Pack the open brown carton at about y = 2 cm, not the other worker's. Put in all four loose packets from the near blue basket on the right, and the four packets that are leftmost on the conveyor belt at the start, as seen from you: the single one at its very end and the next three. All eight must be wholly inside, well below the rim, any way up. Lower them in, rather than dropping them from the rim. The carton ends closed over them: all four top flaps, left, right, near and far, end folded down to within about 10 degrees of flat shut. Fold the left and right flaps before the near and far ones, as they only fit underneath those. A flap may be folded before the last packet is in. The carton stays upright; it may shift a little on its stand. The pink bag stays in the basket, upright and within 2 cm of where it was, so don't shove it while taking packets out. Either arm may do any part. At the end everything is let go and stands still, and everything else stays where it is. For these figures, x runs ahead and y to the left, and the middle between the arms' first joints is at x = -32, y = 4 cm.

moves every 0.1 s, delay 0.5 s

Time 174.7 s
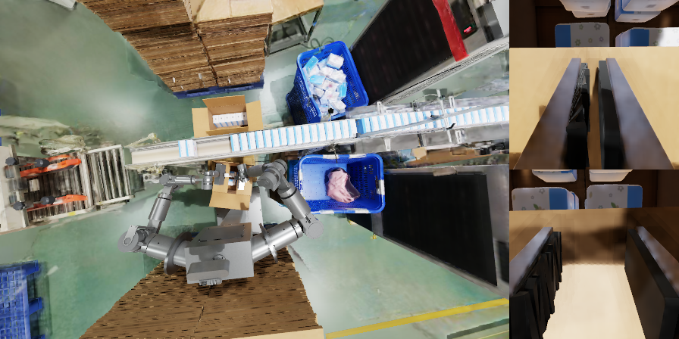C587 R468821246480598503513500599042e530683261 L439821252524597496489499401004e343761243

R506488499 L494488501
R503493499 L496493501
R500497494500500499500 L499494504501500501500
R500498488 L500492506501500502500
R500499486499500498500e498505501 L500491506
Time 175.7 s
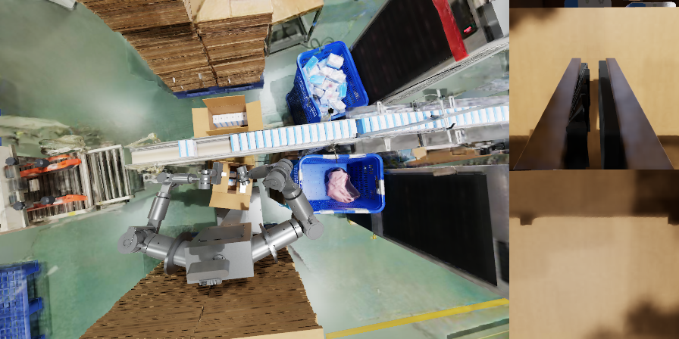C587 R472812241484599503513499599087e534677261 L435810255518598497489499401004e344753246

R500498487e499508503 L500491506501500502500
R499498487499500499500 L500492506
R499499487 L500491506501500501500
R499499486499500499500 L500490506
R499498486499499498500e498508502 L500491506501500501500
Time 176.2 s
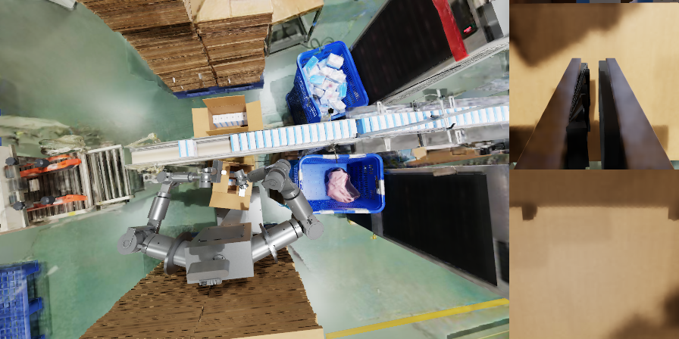C587 R472812234487599501512500599087e532679260 L434805259514599498489500401004e347748248

R499498487e499510504 L499491506
R498498487498500500500 L500491506
R499498487 L500491506500500501500
R500498487499500499500 L500491506
R499498487e496508501 L500491507501500501500
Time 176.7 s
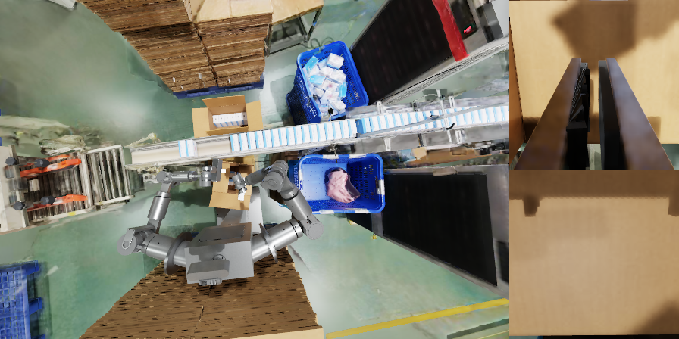C587 R472811226490599500512501599087e530681260 L434800262512599499489501401004e349744249

R499498486499499499500e497511503 L500491507
R499498486 L500491505501500501500
R499498487499500499500 L499492506
R499498487 L500493508
R499498487499500499500e497511503 L500494508500500501500
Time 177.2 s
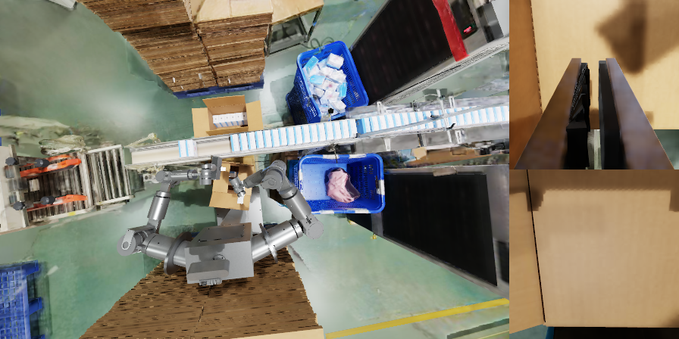C587 R471810219491600498512503599087e528683259 L434796265510600500489501401004e351740249

R499498487e499515505 L500494507
R499498486498499500500 L500494507501500501500
R499498486 L500493507
R499498487 L500493507
R499498487499500499500e496511501 L500494507501499500500
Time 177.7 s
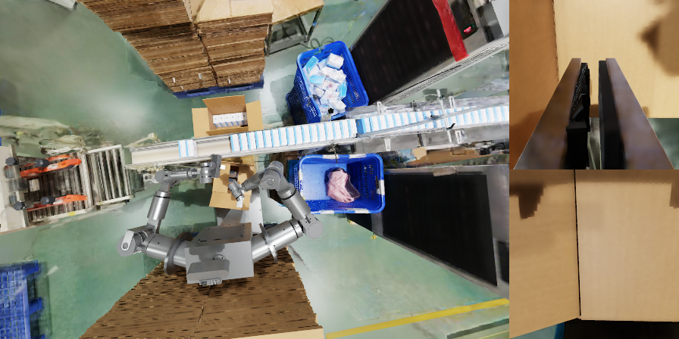C587 R471808212493600496511505599087e525686259 L434792269508600501489502401004e352736250

R499498486e497515503 L500494507
R499498485 L500494507
R499497487499500499500 L499496508
R499498488498500499500e497510501 L499499509501500501500
R500498489e499513503 L500500509
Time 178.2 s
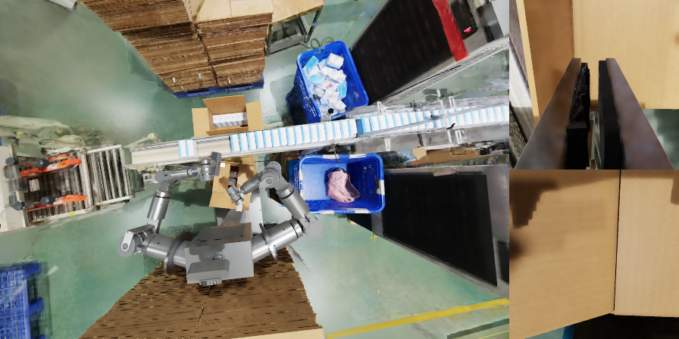C587 R471807205494600494510506599087e523690259 L434788273507600502490503401004e354733250

R500498489 L500500508
R499498490 L500500507501500500500
R499498491499499500500 L500500506
R500499494e500514504 L500500505
R500499494e500517505 L500499504
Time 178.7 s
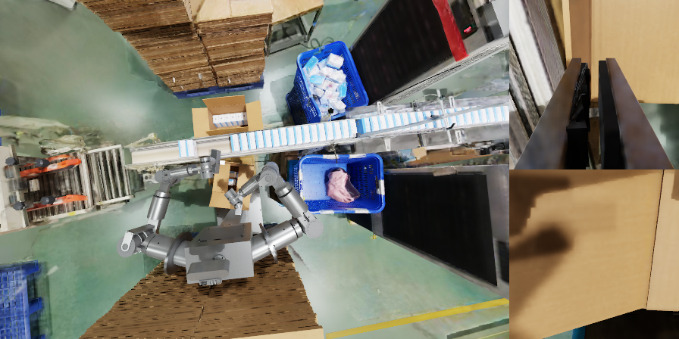C587 R470806198495600492511509599087e521695259 L433787278506600503490504401004e355731250

R499499492 L500499504
R500499494 L500500504501499500500
R500499495 L500500504
R499499495e500513503 L500500504
R500499496499500500500e501516504 L500500503
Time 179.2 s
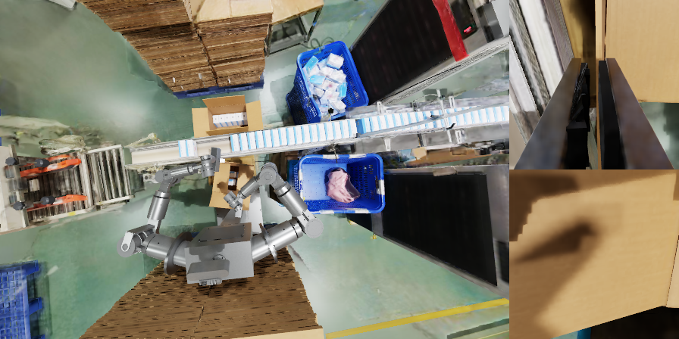C587 R470805194495599491510510599087e519698259 L433787281506600504491505401004e356730250

R500499495 L500500503
R500499496 L500500503
R500500496 L500500502
R500500497e500513502 L500500502
R500499498e501515503 L500500502
